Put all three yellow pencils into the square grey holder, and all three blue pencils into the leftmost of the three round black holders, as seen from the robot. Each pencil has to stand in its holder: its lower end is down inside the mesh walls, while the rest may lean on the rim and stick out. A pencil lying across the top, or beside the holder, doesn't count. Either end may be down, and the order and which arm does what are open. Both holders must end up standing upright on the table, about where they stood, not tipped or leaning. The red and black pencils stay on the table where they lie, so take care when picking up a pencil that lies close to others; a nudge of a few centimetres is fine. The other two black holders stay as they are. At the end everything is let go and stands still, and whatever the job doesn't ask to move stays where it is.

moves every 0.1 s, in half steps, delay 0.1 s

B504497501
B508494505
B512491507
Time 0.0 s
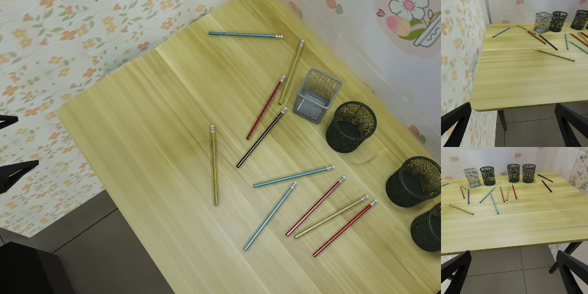C570 R464689231579534550552503415099e367689160 L406693327579539548552500415099e297689274

B515489508
B516488509
B516487510
B516487509
B516487509
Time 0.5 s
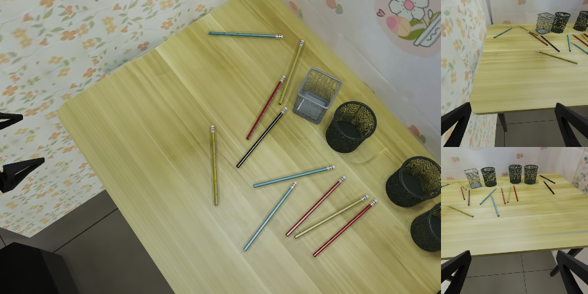C570 R469689234578535552554503416099e374689160 L409693328578539550554500416099e301689273

B516487509
B516487509
B516487510
B517487510
B517488510
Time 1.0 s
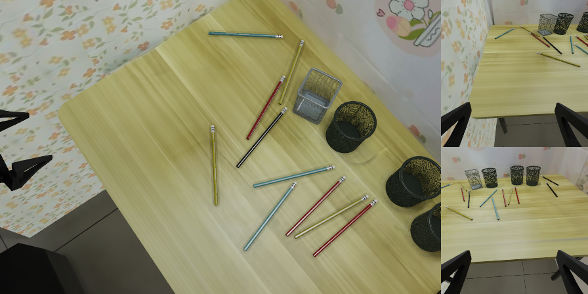C570 R474689237577535554556503417099e380689160 L411693329576539552556500417099e305689272

B517488509
B516487509
B516487509
B516487509
B516487509
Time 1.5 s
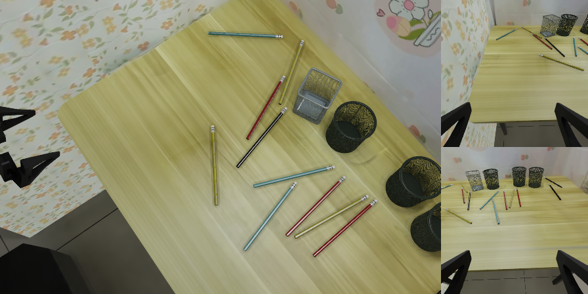C570 R479689240576535556558503419099e387689161 L415693331575539553558500419099e310689271

B516487509
B516487509
B516487510
B516487510
B516488509
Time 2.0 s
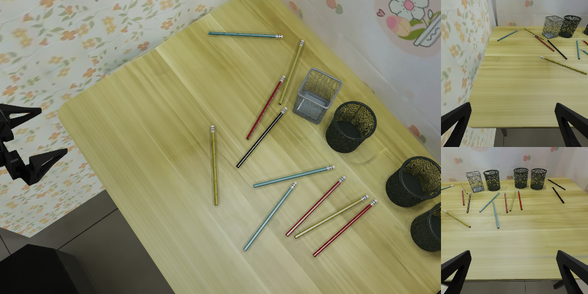C570 R485689243574535557560503420099e395689162 L418693332574539555560500420099e314689269

B517488509
B517488509
B517487510
B516487510
B516487509
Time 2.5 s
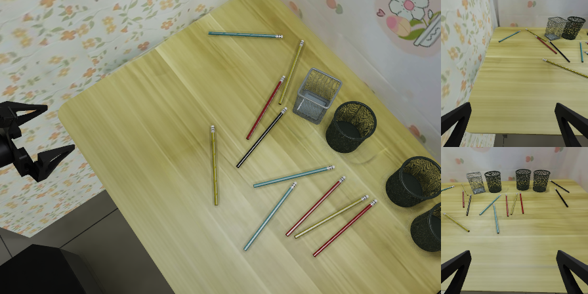C570 R490689246573535559562503422099e402689163 L421693334572539557562500421099e319689269

B516487509
B516487509
B516487509
B516487510
B516487509
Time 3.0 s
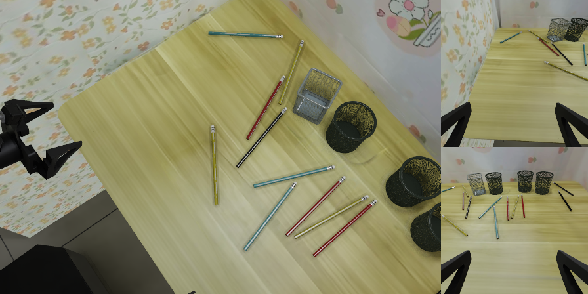C570 R495689249571535561564503423099e409689164 L424693336571539559564500423099e324689268

B516487509
B516487509
B516487509
B516487510
B516487510
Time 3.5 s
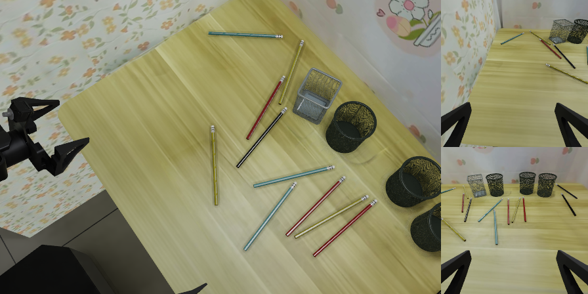C570 R500689253570535563566503425099e416689166 L426693337570539560566500425099e328689267

B516487510
B517487509
B517487509
B517488509
B516488509
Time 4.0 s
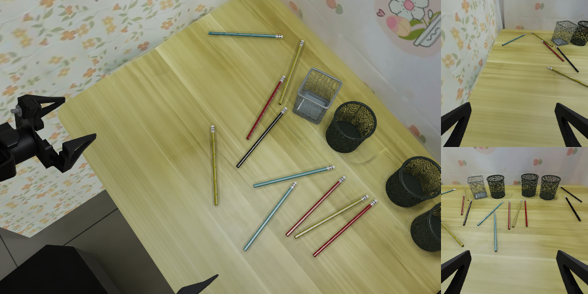C570 R505689256568535564568503426099e423689167 L429693339568539562567500426099e333689266

B516487509
B516487509
B516487509
B516487509
B516487510
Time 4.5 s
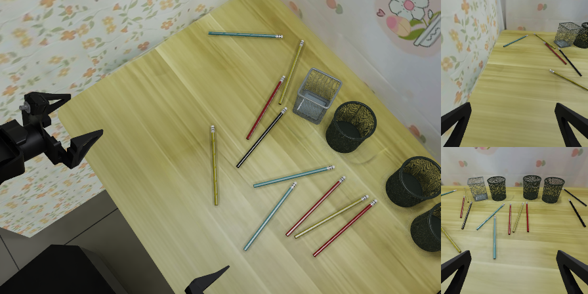C570 R509689260567535566569503428099e430689169 L432693341567539564569500428099e337689266

B516487510
B516487510
B516487509
B516487509
B516487509
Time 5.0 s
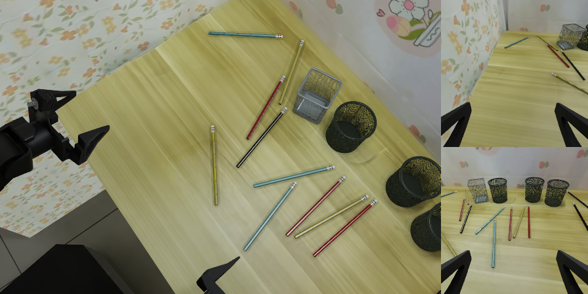C570 R514689264565535568571503430099e437689171 L435693343565539565571500430099e342689266

B516487509
B516487509
B516487509
B516487510
B516487510
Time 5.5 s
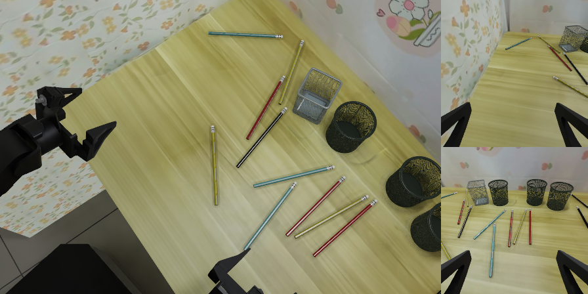C570 R519689268563535569573503432099e444689173 L438693345563539567573500431099e347689265

B516487510
B516487509
B516487509
B516487509
B516487509
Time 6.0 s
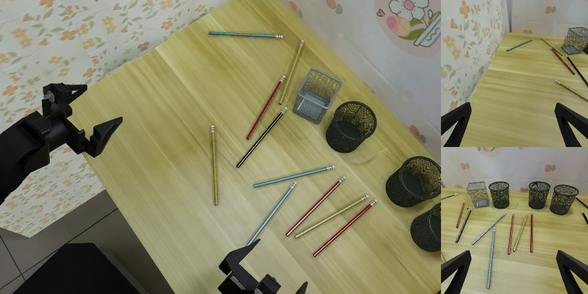C570 R523689272562535571575503433099e451689175 L440693347562539569574500433099e351689265

B516487509
B516487509
B516488510
B516488510
B516487510
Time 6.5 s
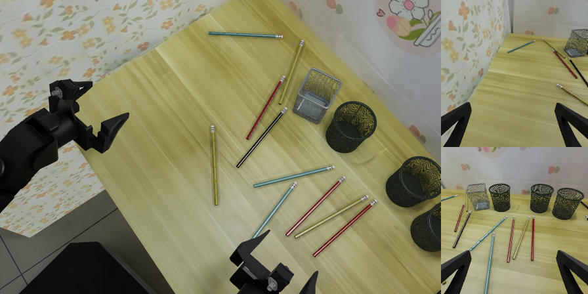C570 R528689276560535572576503435099e457689178 L443693349560539570576500435099e356689265

B516487509
B516487509
B516487509
B516487509
B516487509
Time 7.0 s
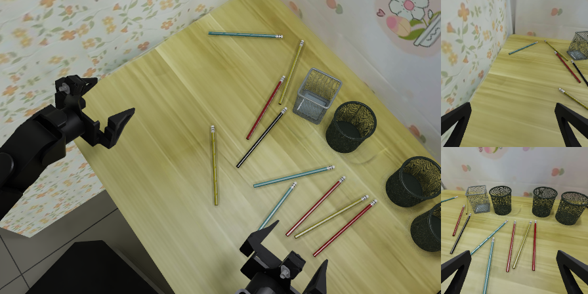C570 R532689280558535574578503437099e464689180 L445693351558539571577500437099e360689265

B516487509
B516487510
B516487510
B516487509
B516487509
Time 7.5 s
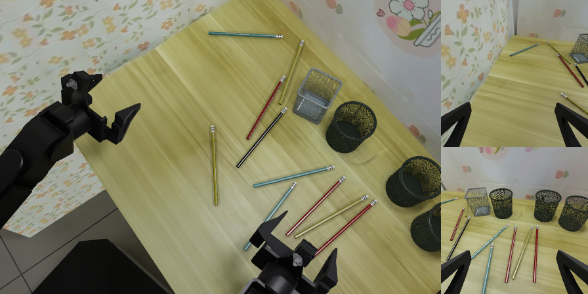C570 R536689285556535575579503439099e471689183 L447693354556539573579500439099e365689266

B516487509
B516487509
B516487510
B516487509
B516487509
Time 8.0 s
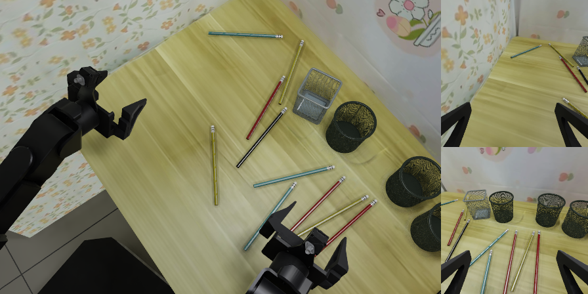C570 R540689289555535576581503441099e477689186 L450693356555539574580500441099e369689266

B516487509
B516487510
B516487510
B516487509
B516487509
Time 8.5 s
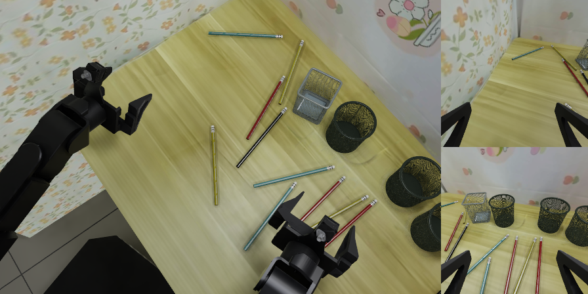C570 R544689294553535578582503443099e484689189 L452693358553539576582500443099e374689266

B516487509
B516487509
B516487510
B516487510
B516487510
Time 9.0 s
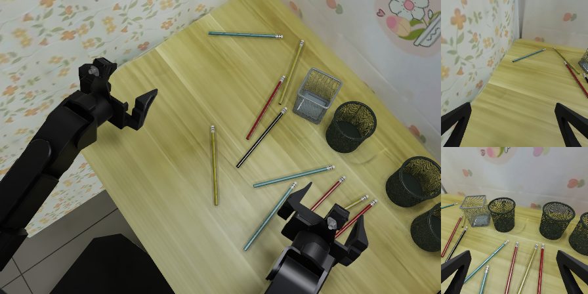C570 R548689299551535579583503445099e490689192 L455693361551539577583500445099e378689267

B516487509
B516487509
B516487509
B516487509
B515487509
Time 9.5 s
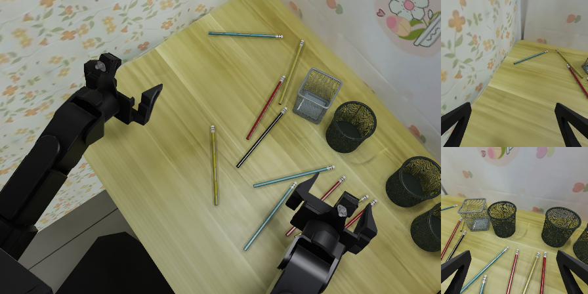C570 R551689303549535580585503447099e496689196 L457693363549539578585500447099e383689268

B515487509
B515487509
B516487510
B516487510
B512490507
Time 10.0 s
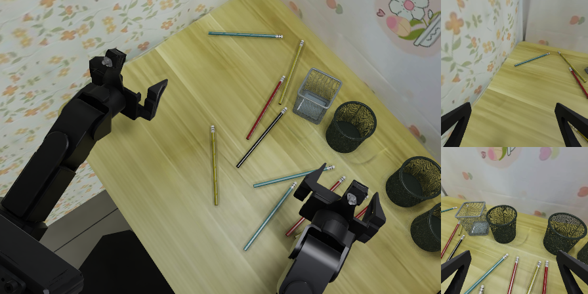C570 R555689308547535581586503449099e502689199 L459693366547539579586500449099e387689268

B508493504
B504496502
hold
hold
hold
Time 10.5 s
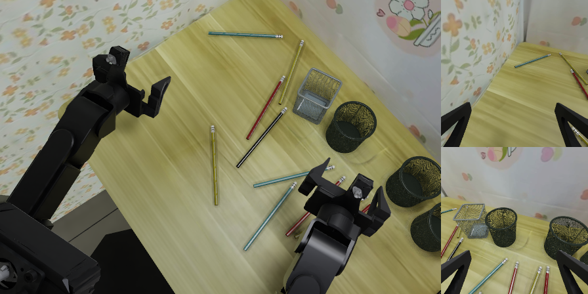C570 R556689310546535582586503450099e504689201 L460693367547539580586500449099e389689269

hold
R504510495489508505460
R505520490475516508460
R506516494477516512460
R505508501482516516462
R510514496482518516478
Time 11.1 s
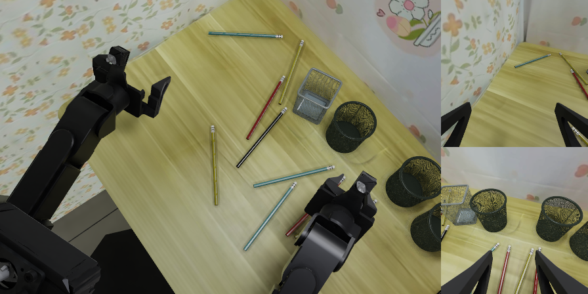C570 R558696306551555566580499440034e503690205 L460693366547539580586500449099e389689268

R508518498482518516493
R509528495479518520500e510502536
R510534494480520521500e519500535
R508534498479518520500
R503536501478516521500
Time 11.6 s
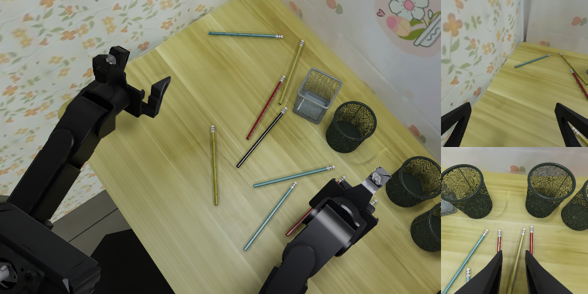C570 R561702302549574545567500426026e504690214 L460693366547539580586500449099e389689268

R502536503481516523500
R500538504482516525500
R505540497481520526500e523494538
R509538495482520525500e529492536
R505534501481516523500
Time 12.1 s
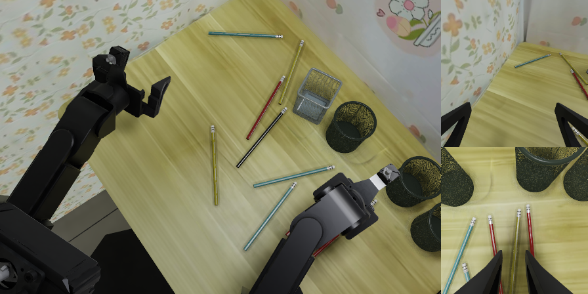C570 R560711302535590525555502416026e507689224 L460693366547539580586500449099e389689268

R504530500482518525500
R507534503491510515500
R507536503498504504500
R496540498
R493534500e507500493
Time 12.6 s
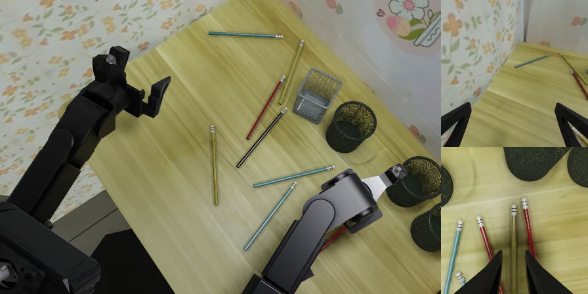C570 R562717302529594516549500413026e510688229 L460693366547539580586500449099e389689268

R493528497e511500491
R495524496
R499524494
R496528493
R495530491
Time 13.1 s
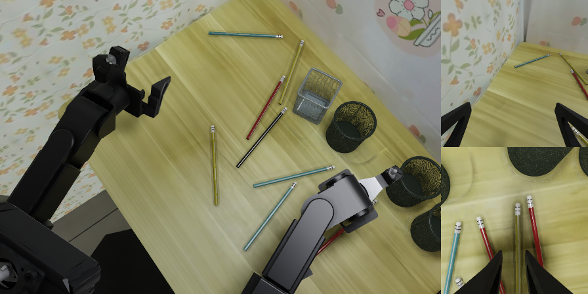C570 R561721303528594517547502412026e511688229 L460693366547539580586500449099e389689268

R495528491
R495520491e513500490
R496514493e515500491
R500510493
R497512495
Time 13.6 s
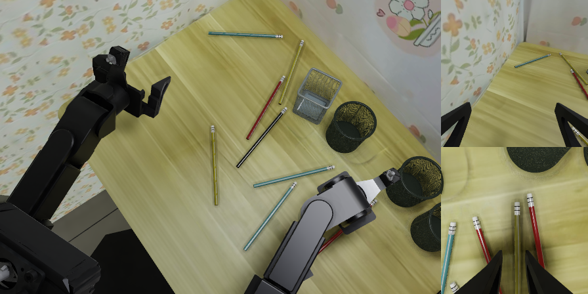C570 R562722303528595517547502412026e512688228 L460693366547539580586500449099e389689268

R495512496
R495512496
R497508495
R498506497
hold
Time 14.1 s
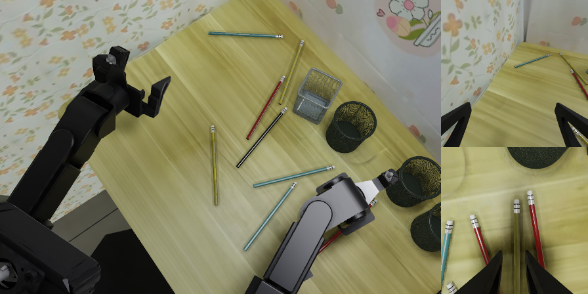C570 R561724302527595516548501412026e512688227 L460693366547539580586500449099e389689268

hold
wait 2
R503510498
R507520496500498500500
R505522492
R505520492
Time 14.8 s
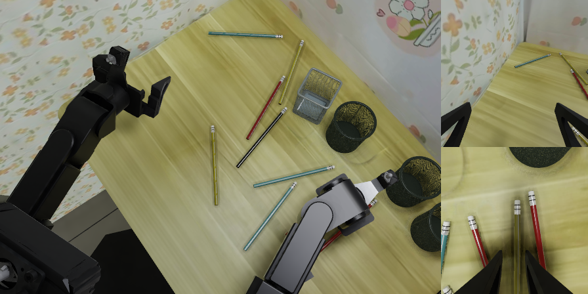C570 R561726302527595516549501413026e512688227 L460693366547539580586500449099e389689268

R502516496
R502514496e511498495
R502514499e513498494
R505514497
R499508498498500501473
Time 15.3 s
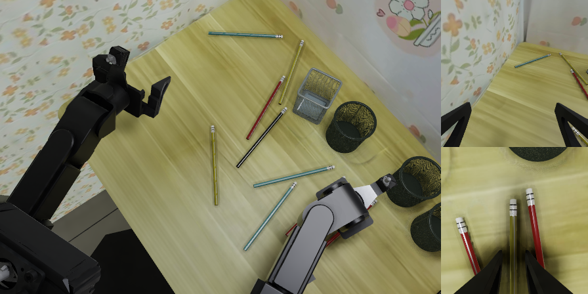C570 R562729301527595516548501412026e514688226 L460693366547539580586500449099e389689268

R497508499498500501473
R494508501498498501486
R494508501498500501494
R492508502498500501494
R495506503498498501494
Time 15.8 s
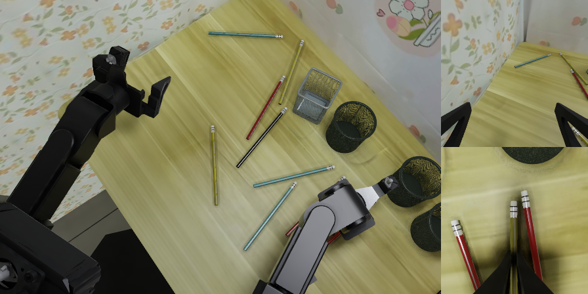C570 R563729301528595516548501412007e514688225 L460693366547539580586500449099e389689268

R497494502
R496482505
R495460508505496490494
R502440511514494477494
R493416523520494471494
R485400537520494471494
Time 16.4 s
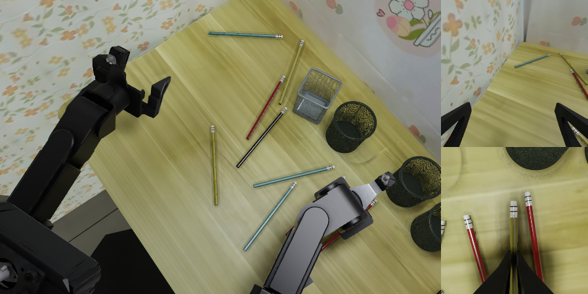C570 R562723301536591519551498414007e513688224 L460693366547539580586500449099e389689268

R475396560523492472494e494500518
R463402574524492474494e493498530
R459410579521490473494
R461408582524490474494
R462408584527492474494
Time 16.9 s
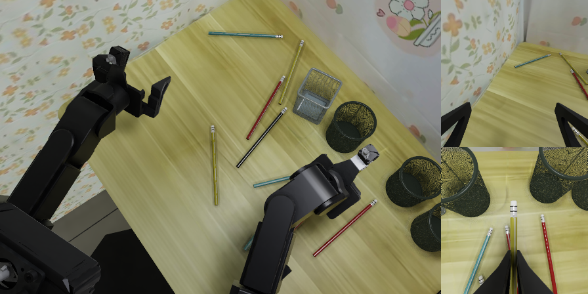C570 R555705315553577534556497417007e511688228 L460693366547539580586500449099e389689268

R462410580525492475494
R459412579523492476494e508488551
R462414580523492476494e517484555
R478440556513492483494
R497476518506500494494
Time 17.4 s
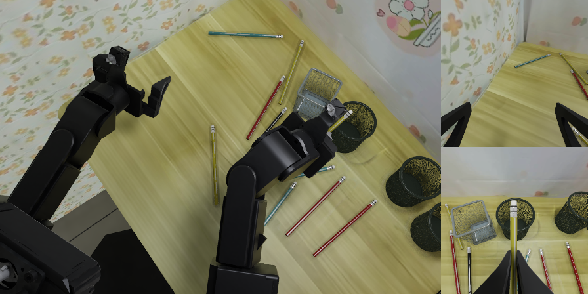C570 R546688332563560549561500421007e510686237 L460693366547539580586500449099e389689268

R502490503
R499490503
R500490504
R500490504
R499490503
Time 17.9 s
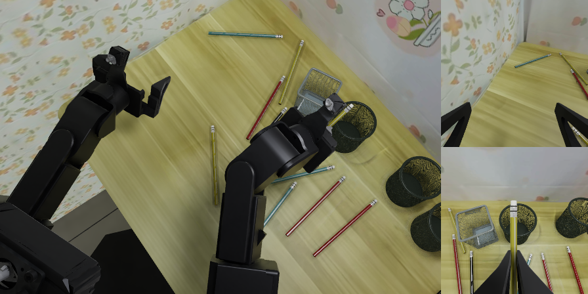C570 R546688332564559549561500421007e510686239 L460693367547539580586500449099e389689268

R501494502
R503494501
R502496499
R500496500
hold
R507486524508496490494
R515472547515494482494
R517474562513492483494
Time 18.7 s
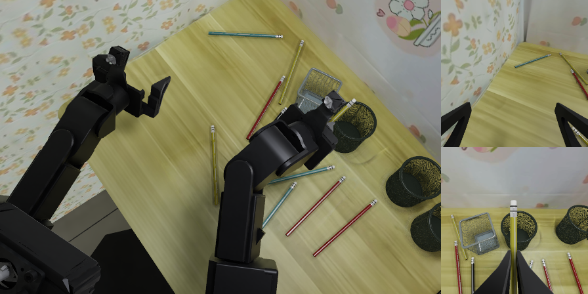C570 R548684335568550553561501421007e511685241 L460693367547539580586500449099e389689268

R515478571511492484494e542476545
R510488559507494489494e543476539
R513486560507492484494
R525490557509494485494
R522498552504494488494
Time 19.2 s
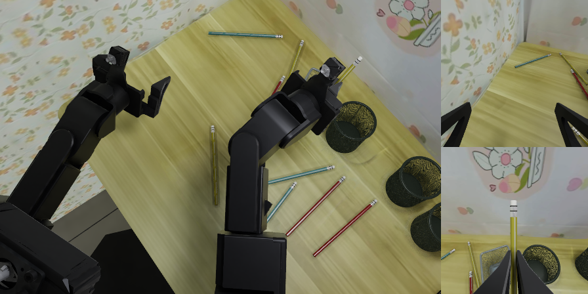C570 R551676352570533563567502425007e517680251 L460693367547539580586500449099e389689268

R524494555507496489494e528472539
R526494562511496487494e529468543
R519492559505494485494
R519502554506494487494
R518504557514492484494
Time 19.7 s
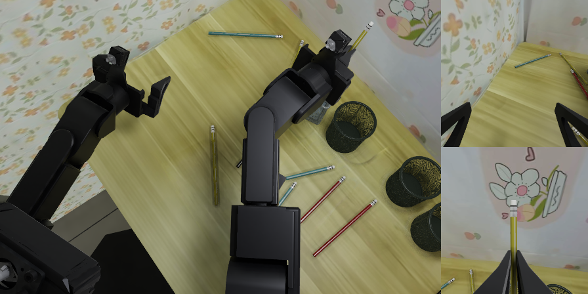C570 R556670366570514570570500429007e521674259 L460693366547539580586500449099e389689268

R510528536505496492494
R510550505
R505574492496502505494e502502496
R503586489496502505494e502502496
R499574491493500500494
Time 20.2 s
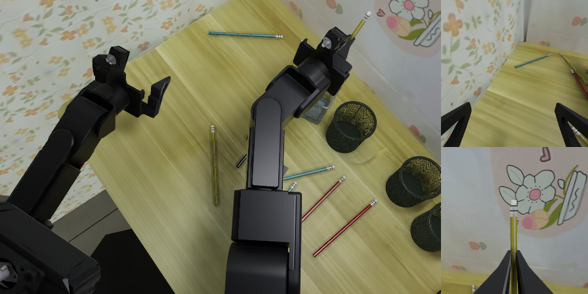C570 R557677371570507571571502430007e521672263 L460693366547539580586500449099e389689268

R498568492492500502494
R499562491495500503494
R498562489495502503494
R494556490495502503494
R498550492494502506494e504500500
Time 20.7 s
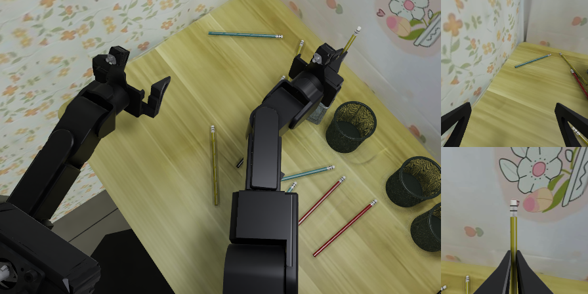C570 R556686370569507572572499431007e520672263 L460693366547539580586500449099e389689268

R504540491494502506494e513498499
R501526495
R504522495
R509528492
R507530493
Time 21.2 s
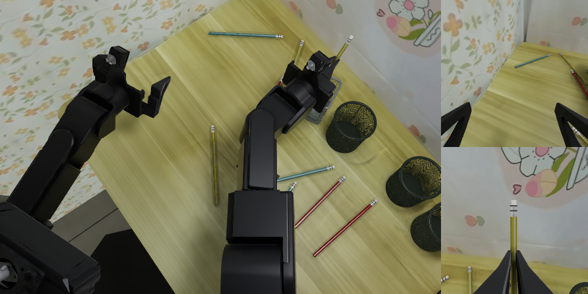C570 R554692370569509571572501430007e519672263 L460693366547539580586500449099e389689268

R507528493
R506522494498500501514
R507516493498500501514e513496499
R507514493498502504511e513496499
R506504499
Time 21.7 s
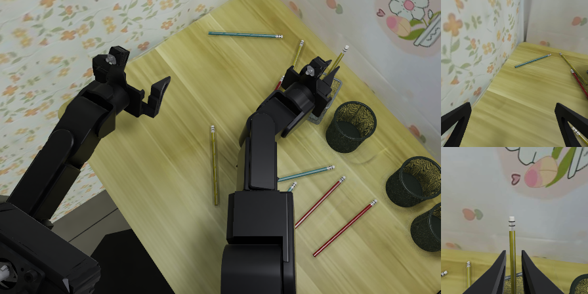C570 R554695369569511572572501431018e520672263 L460693366547539580586500449099e389689268

R511500498
R511502498
R510504496
R506504499
hold
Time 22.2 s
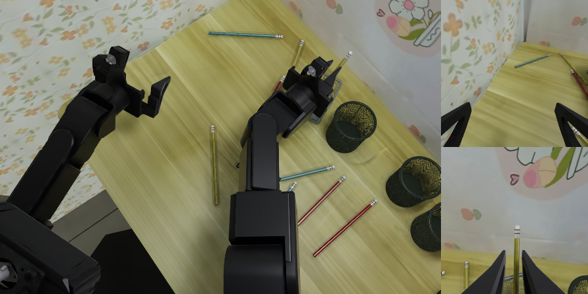C570 R555695369569511571572501430018e521672263 L460693366547539580586500449099e389689268

hold
hold
R481496488489490509512
R464490475480480517512
R448468464487476513507
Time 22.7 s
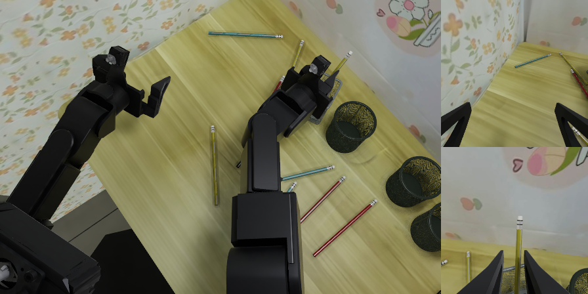C570 R553696367564524573576500435029e523672261 L460693367546539580586500450099e389689268

R434478461486476516500
R443478479495484508500
R444480480494484506500
R436498471482480513500
R454494474491484508500
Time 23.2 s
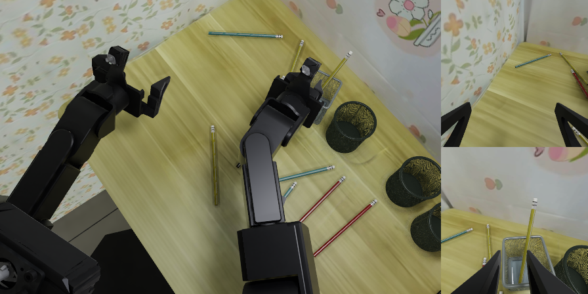C570 R539696360546544577585500448029e529675251 L460693367546539580586500450099e389689268

R452496475490484506500
R437504470481480511500
R449496477490484506500
R450502476488484507500
R437512470478480511500
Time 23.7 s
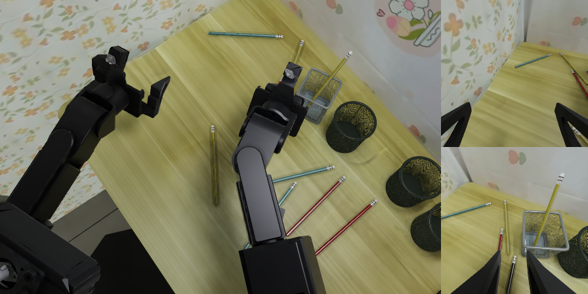C570 R529698355533558574591501459029e532675247 L460693367546539580586500450099e389689268

R453502477487486506500
R450504479487484506500
R437516470477480509500
R453506480487486506500
R452504482487484506500
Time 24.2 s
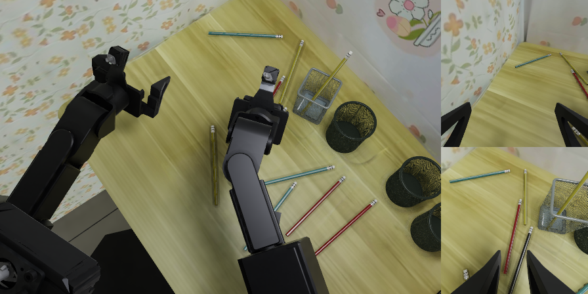C570 R517702349520572567596500472029e534675247 L460693367546539580586500450099e389689268

R439514474477480509500
R454506481487486506500
R455500488488486503500
R441510480479480504500
R452506490488484503500
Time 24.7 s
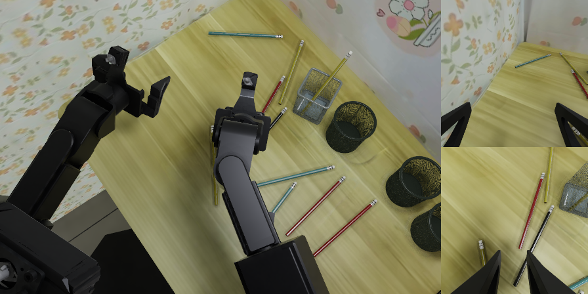C570 R506709342508585552599499486029e533674248 L460693367546539580586500450099e389689268

R455512488486484504500
R440522483477480505500
R453516491485486502500
R464524494482486501500
R473532491474482499500
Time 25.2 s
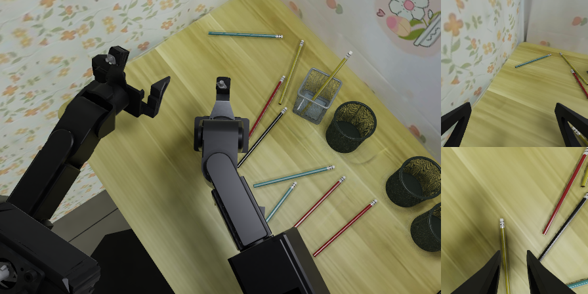C570 R496714338499592538600501500029e533673252 L460693367546539580586500450099e389689268

R483524499483488499500
R489522505
R491528501
R492534498
R489528497
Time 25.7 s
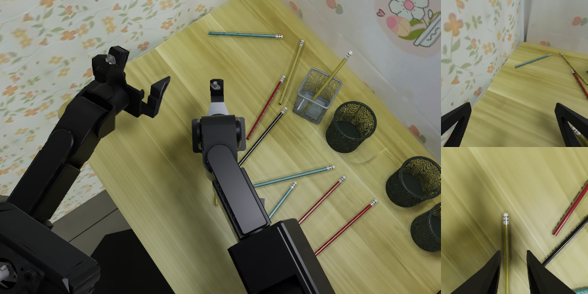C570 R496719339499595532600499505029e532672255 L460693367546539580586500450099e389689268

R485522495
R483522492e497500502
R483522492e497500502
R492520495
R497518499
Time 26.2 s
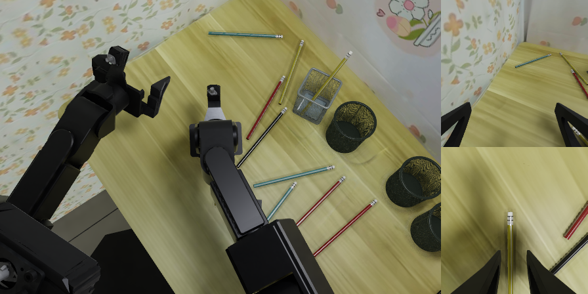C570 R494724338498595531600500505029e532672255 L460693367546539580586500450099e389689268

R495518496
R493510497
R490504499
R490504499
R490504499
